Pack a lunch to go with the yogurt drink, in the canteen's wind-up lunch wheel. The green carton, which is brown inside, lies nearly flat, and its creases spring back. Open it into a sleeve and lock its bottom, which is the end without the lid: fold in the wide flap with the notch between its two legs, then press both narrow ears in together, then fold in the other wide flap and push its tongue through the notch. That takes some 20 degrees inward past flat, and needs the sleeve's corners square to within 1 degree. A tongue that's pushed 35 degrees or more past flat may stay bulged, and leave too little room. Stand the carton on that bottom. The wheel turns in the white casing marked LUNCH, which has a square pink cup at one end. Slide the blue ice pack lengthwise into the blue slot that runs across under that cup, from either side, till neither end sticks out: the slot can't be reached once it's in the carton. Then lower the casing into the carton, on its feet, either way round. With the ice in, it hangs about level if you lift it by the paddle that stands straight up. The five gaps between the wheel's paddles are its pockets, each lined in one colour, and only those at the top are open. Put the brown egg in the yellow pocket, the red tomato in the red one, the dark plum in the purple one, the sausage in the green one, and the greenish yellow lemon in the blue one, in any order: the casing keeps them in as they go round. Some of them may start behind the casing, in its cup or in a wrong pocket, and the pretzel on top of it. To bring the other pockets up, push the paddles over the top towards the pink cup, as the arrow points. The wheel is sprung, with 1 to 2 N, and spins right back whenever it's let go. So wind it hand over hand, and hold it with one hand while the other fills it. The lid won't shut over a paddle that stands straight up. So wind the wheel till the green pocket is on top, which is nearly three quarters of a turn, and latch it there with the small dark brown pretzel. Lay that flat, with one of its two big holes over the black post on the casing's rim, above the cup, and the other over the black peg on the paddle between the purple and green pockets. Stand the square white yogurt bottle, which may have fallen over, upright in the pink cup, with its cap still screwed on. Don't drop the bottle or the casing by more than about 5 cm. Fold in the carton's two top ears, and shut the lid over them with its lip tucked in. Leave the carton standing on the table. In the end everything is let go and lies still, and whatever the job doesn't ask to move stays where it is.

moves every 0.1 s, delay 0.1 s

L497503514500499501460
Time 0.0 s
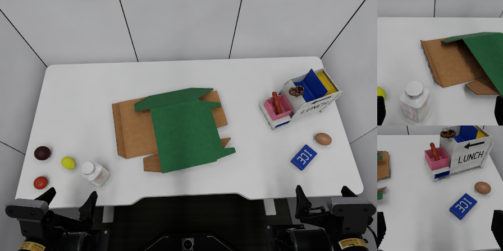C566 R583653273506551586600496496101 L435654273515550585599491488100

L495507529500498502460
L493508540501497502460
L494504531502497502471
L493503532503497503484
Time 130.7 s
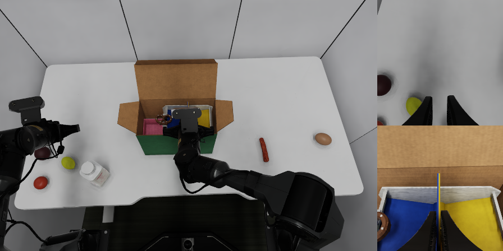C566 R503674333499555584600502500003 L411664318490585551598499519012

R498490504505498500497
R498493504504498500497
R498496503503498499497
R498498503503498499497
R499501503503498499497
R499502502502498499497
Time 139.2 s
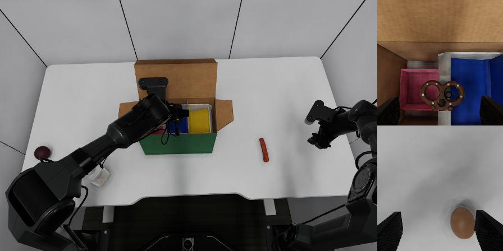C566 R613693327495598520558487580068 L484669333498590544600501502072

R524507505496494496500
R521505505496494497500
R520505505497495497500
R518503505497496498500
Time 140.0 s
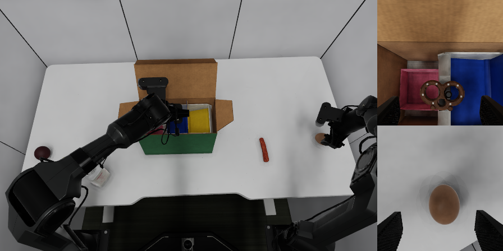C566 R624699328499599512550490586068 L484669333498590544600501502072

R510499504499497499500
R510499504498498499500
R507498504
R505497503
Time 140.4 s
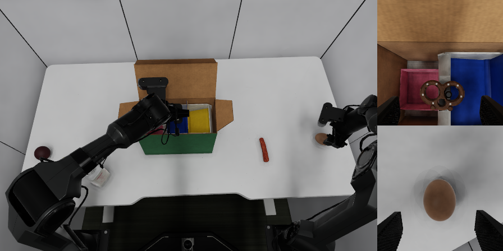C566 R627701329499599511548491587068 L484669333498590544600501502072

R503496503
R502495503
R502495503
R502495503
R502495503
R502496503
R502496503
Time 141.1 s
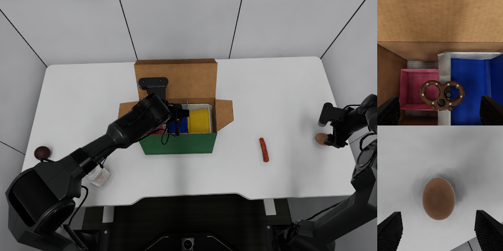C566 R627700329499599510548491587068 L484669333498590544600501502072

R501496502
R501497501
R501497501
R501497501
R501497502
R501497502
R501497502
R501498501
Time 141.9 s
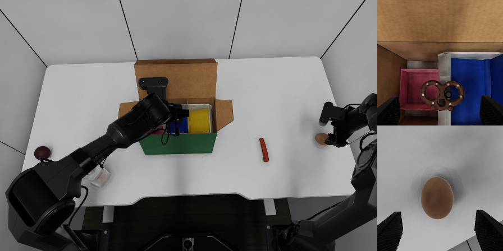C566 R627700329499599510548491587068 L484669333498590544600501502072

R501498501
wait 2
L500508503501501500500
L499517507502503500500
L499522509502504499500
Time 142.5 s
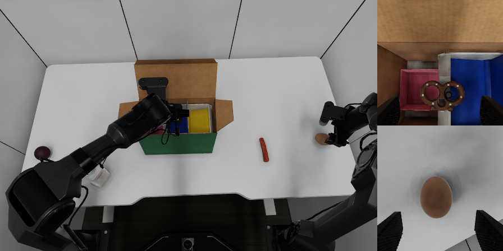C566 R627700329499599510548491587068 L484670333498589545600501501072

L499523509501504499500
L499519508
L499516506
L498511504
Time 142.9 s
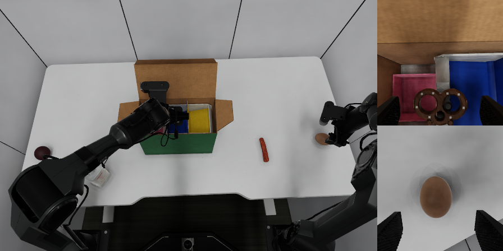C566 R627700330499599510548491587068 L484677335501589545600500499072

L498506503
L498504502501500501471
L498503502501500501471
L498503502500500500484
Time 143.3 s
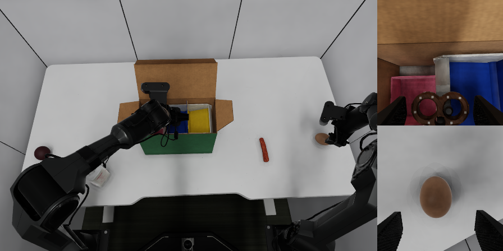C566 R627700330499599510548491587068 L484678336500589546600501499052

L498503501500500500493
L498503501500500500493
L498503501500500500493
L498503501
L498503501
L498492501
L497482500
L494466499
L491454498
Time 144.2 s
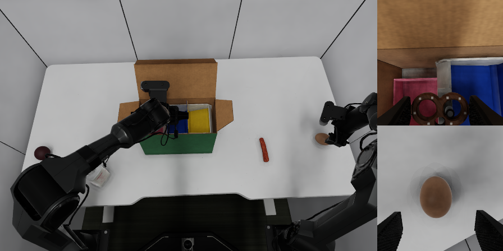C566 R627700329499599510548491587068 L483674336499589547600502498052

L479458494
L468468491
L461477490
L458484489
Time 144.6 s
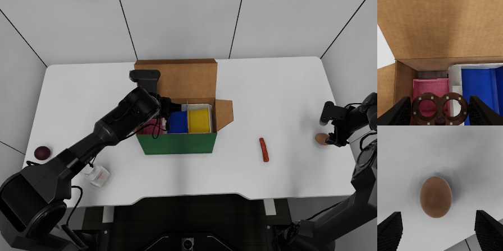C566 R627700329499599510548491587068 L476662335500588547600501499052

L458489488
L457490487
L472494490
L472493491
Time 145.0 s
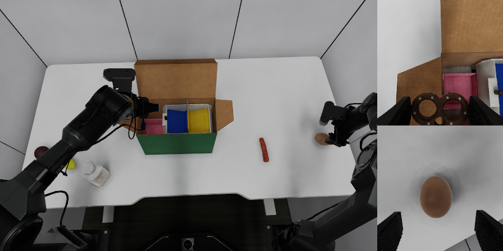C566 R627700329499599510548491587068 L461658332499588547600502499052

L469493490
L462491489
L474493492
L473496492
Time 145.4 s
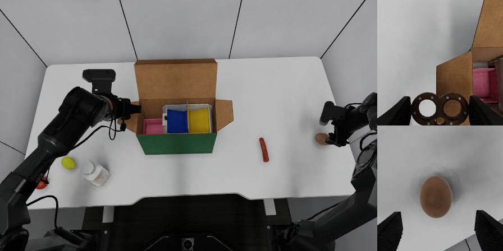C566 R627700329499599510548491587068 L451656330499589546600502499052

L468498492
L462498492500500499490
L467509497
L474521503
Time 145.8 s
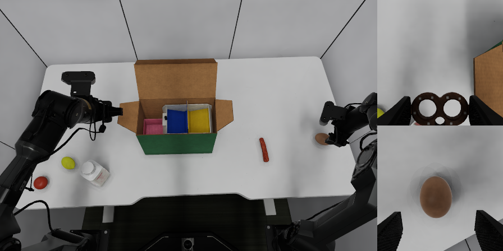C566 R627700329499599510548491587068 L439656327498589545600502501052

L479529506
L484533509
L487536511
L489539513
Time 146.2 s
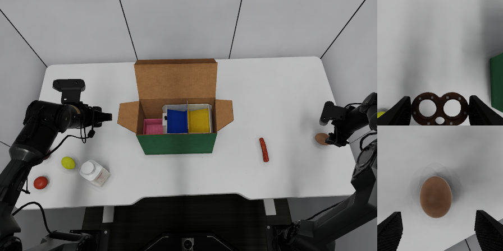C566 R627700329499599510548491587068 L432667329499589545600502500052

L494527509
L494527509
L492531511
L490538513
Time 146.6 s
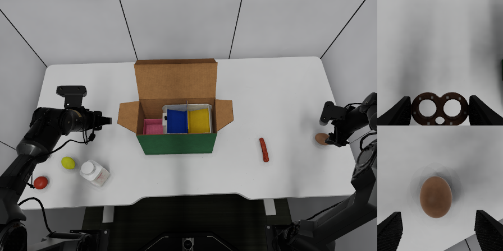C566 R627700329499599510548491587068 L429678332499589545600501499052

L494527509
L493527509
L491531510
L489538512
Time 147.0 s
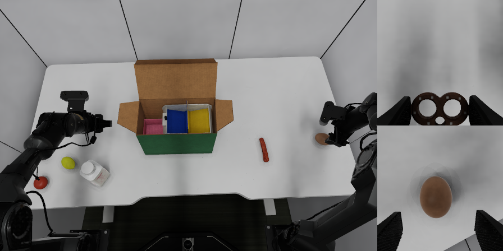C566 R627700329499599510548491587068 L426688335500589545600501499052

L493527508
L493527508
L492531509
L491537509
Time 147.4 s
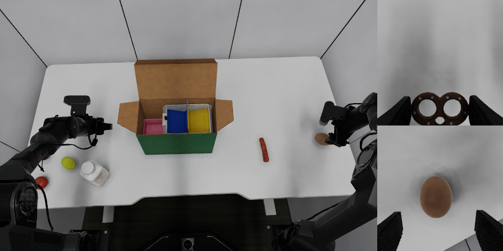C566 R627700329499599510548491587068 L423699337501589545600500498052

L493528506
L495523504501498500490
L497520503
L497520501
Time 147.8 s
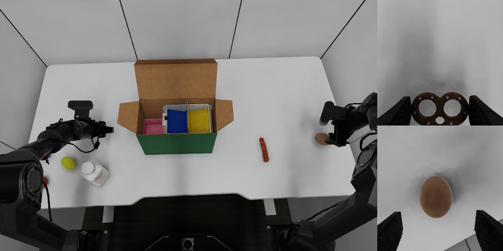C566 R627700329499599510548491587068 L422708339501589545600500499052

L498518500
L498515500
L498511501501499499504
L498509500
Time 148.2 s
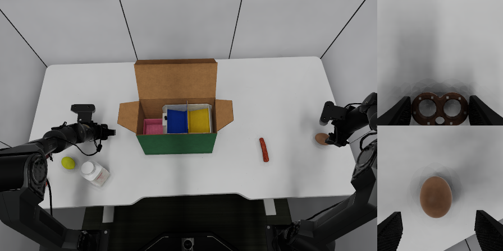C566 R627700329499599510548491587068 L422713339501589545600500498052

L498509500501498499490
L497510499
L497510499
L497508499
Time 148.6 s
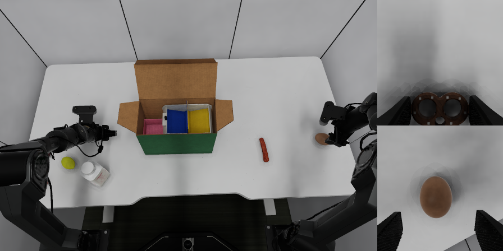C566 R627700329499599510548491587068 L422716339501589545600499499052

L497505499
L497503499
L497502498
L497502498
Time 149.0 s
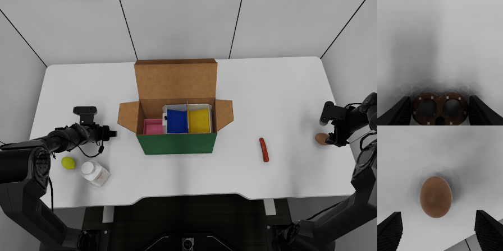C566 R627700329499599510548491587068 L422717340501589546600499499052

L497503497
L497502497
L497502497
L497502497
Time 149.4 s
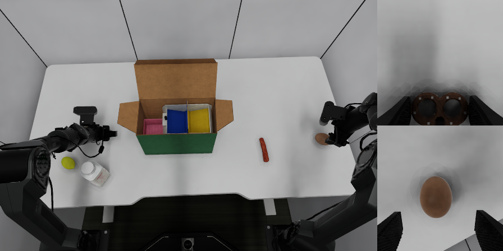C566 R627700329499599510548491587068 L422717340502589546600499499052

L497502497
L496502497
L496502497
L497502497
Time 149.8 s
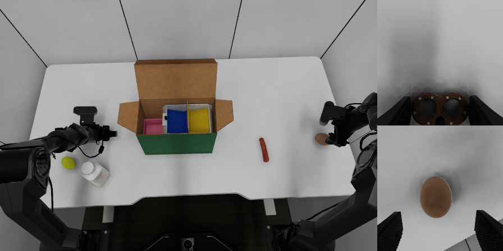C566 R627700329499599510548491587068 L422717340502589546600499499052

L497502497
L497502497
L497502497
L497502497
